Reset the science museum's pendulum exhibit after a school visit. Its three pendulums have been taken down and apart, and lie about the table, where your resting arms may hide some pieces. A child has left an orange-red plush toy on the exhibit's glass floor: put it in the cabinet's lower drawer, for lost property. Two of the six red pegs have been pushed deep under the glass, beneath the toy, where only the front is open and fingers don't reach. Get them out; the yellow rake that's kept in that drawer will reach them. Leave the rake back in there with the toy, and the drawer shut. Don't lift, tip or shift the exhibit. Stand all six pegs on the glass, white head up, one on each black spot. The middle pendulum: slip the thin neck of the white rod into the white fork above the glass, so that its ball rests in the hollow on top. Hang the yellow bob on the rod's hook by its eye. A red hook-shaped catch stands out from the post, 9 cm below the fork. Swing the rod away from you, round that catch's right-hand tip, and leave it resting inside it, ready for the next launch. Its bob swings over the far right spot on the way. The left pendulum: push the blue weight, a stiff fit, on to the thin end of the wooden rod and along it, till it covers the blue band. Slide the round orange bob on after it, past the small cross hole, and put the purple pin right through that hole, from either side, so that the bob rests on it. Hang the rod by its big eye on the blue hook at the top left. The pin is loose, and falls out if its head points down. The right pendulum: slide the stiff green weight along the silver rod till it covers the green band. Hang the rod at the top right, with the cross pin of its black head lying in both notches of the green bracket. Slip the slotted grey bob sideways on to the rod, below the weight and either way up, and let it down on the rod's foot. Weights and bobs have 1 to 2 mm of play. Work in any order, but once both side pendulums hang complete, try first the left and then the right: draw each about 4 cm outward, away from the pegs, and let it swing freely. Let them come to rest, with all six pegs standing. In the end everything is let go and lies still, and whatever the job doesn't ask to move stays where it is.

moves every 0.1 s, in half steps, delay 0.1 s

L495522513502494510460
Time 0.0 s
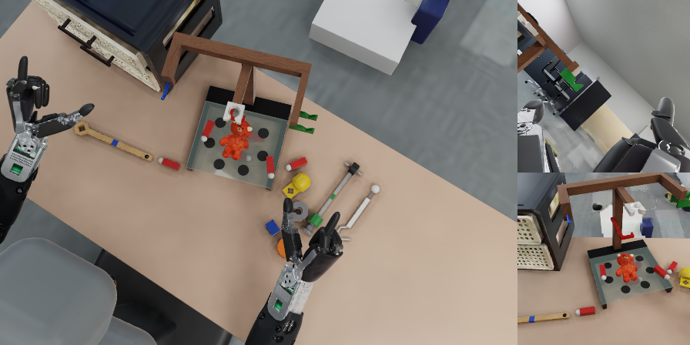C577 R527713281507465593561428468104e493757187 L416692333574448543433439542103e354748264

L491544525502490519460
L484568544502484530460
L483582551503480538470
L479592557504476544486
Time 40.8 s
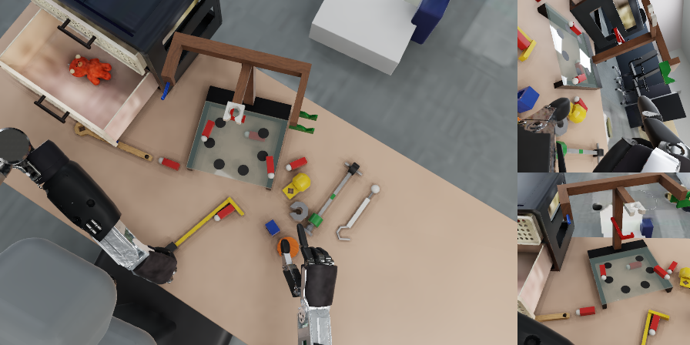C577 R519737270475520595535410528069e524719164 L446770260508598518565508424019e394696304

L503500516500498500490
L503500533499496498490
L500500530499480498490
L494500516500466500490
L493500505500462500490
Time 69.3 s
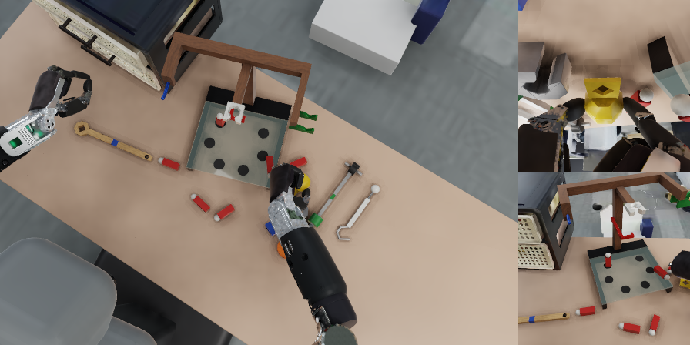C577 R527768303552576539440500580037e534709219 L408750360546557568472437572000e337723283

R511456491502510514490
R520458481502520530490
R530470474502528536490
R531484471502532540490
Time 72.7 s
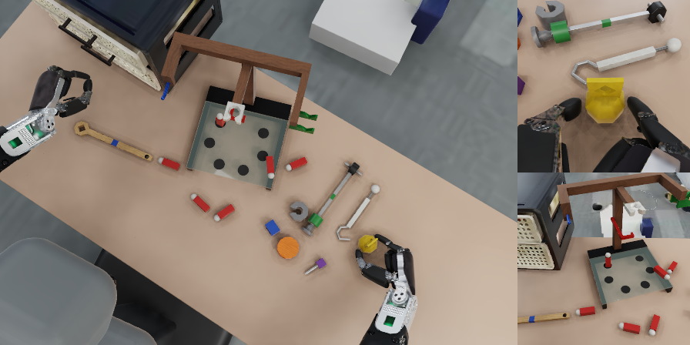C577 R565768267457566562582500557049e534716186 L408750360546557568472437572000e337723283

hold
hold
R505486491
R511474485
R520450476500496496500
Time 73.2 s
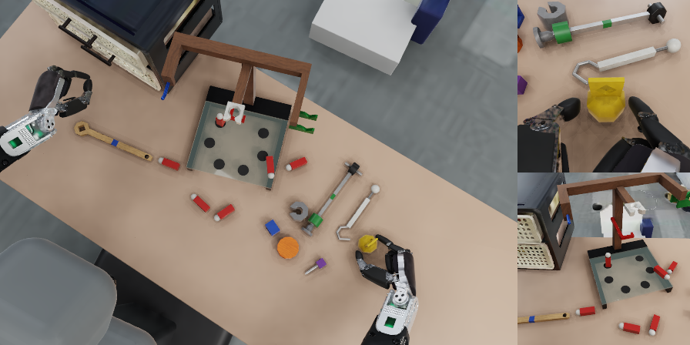C577 R565767266457566562582500557050e534714185 L408750360546557568472437572000e337723283

R521432473501492493500
R510432498502478480500
R497444523500464470500
R489450535501458467500
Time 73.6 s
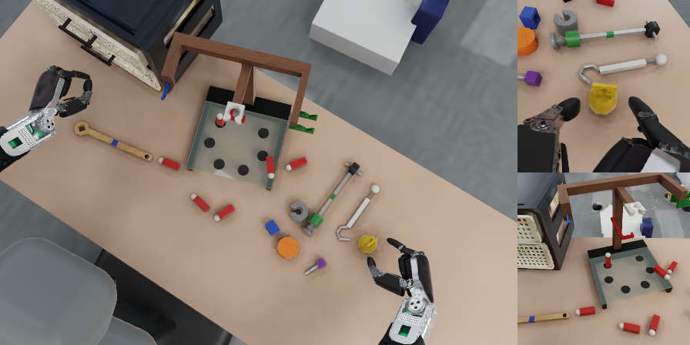C577 R568755264457570557574491566051e536707184 L408750360546557568472437572000e337723283

R492454536501460467500
R491464534501460467500
R493472534501460467500
R492484532499460468500
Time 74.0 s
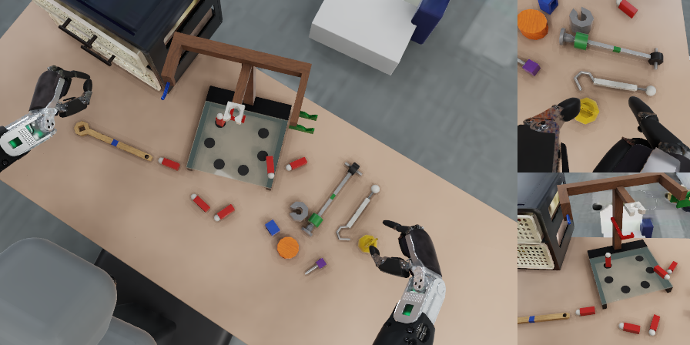C577 R566747271460580544546476585051e537705190 L408750360546557568472437572000e337723283

R493490529501462467500
R494500527501462467500
R494506527499460468500
R495510524499460468500
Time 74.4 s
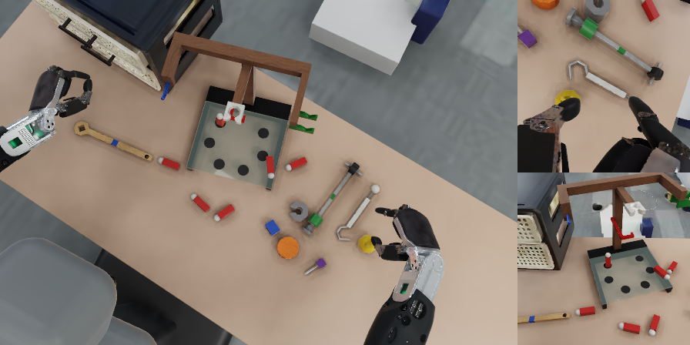C577 R564746277470590533512469594051e538705197 L408750360546557568472437572000e337723283

R496514521499462468500
R496518521499462468500
R496522521501462467500
R496524521501462467500
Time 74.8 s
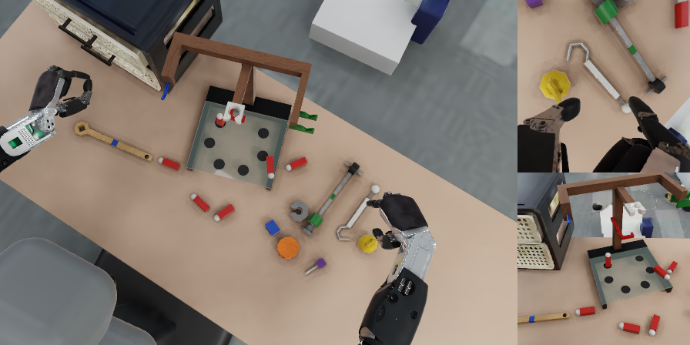C577 R564750281485596526476471593051e537707204 L408750360546557568472437572000e337723283

R497526519499460468500
R497526519499460468500
R495526519499462468500
R494526518498464470500e498488520
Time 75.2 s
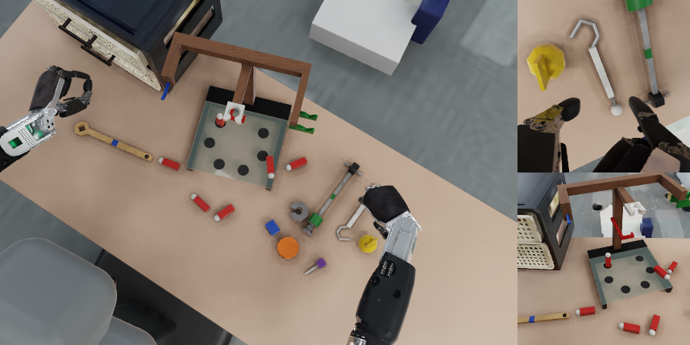C577 R563756285503597524443482580051e536708209 L408750360546557568472437572000e337723283

R496524517499466472500e500484520
R502516510498474475500
R499514509499482483500
R497510508500486489500
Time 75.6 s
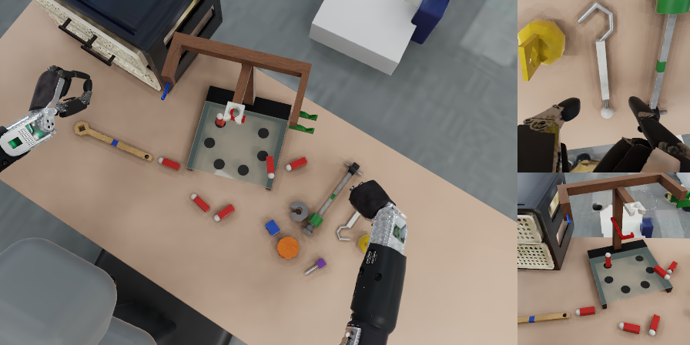C577 R563760288516596525425496566051e536707212 L408750360546557568472437572000e337723283

R498506505501490493500
R499502503500496496500e502484506
Re502484506
R504496500
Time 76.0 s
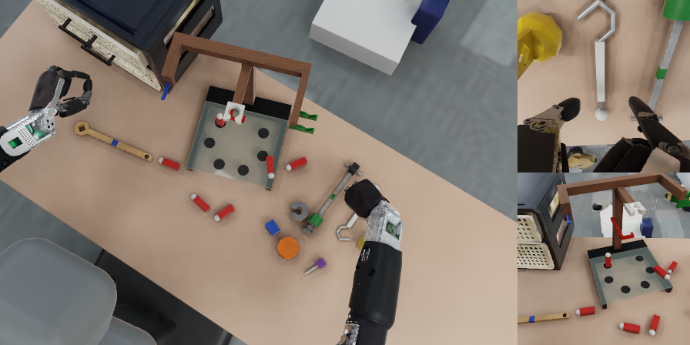C577 R562762289519595526421499561051e536706213 L408750360546557568472437572000e337723283

hold
hold
hold
hold
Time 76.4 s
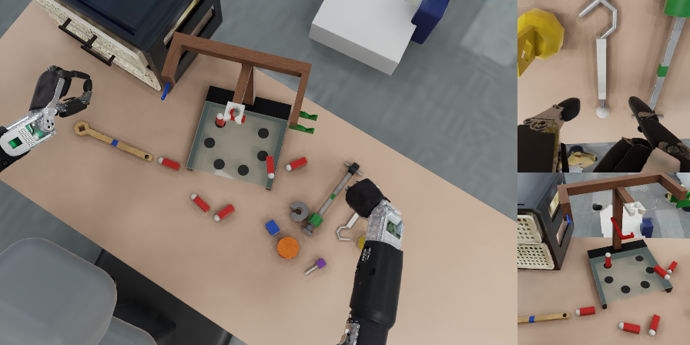C577 R562761289519595526421499561051e536705213 L408750360546557568472437572000e337723283

hold
hold
hold
R501510502500500500475
R503522503500500500475
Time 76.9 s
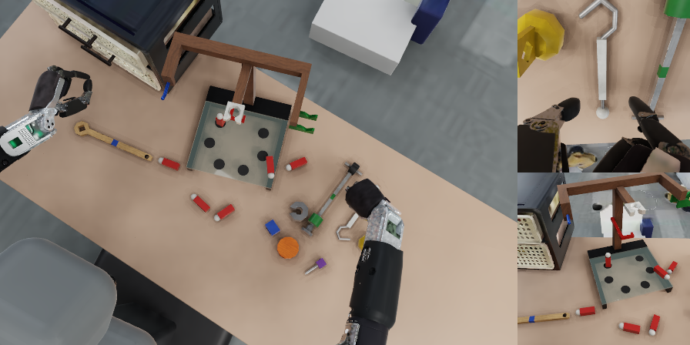C577 R563762289519595526421499561047e536705214 L408750360546557568472437572000e337723283

R505534507500500500489
R507542506
R504536505
R503528503e493500520
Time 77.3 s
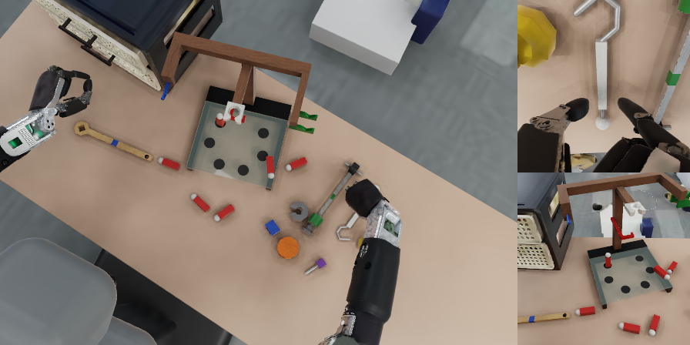C577 R564768290519595526421499561029e534708217 L408750360546557568472437572000e337723283

R503520503e494494518
R503512503
R501506502
hold
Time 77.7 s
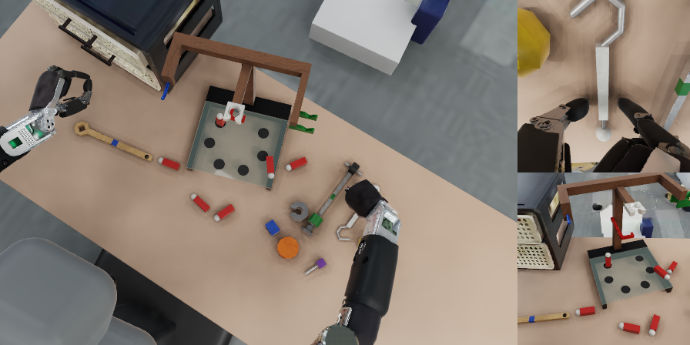C577 R564772290519595526421499562029e533708220 L408750360546557568472437572000e337723283

hold
hold
R498500501500498500472
R498500501500498500472
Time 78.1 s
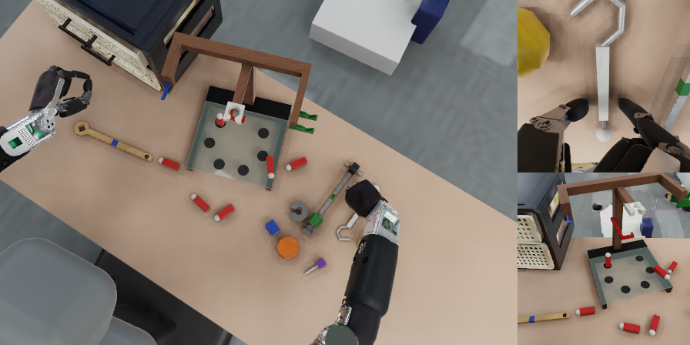C577 R564772290519595526421499561019e533708220 L408750360546557568472437572000e337723283

hold
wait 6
R499484498
R499470498
R503456492516508491496
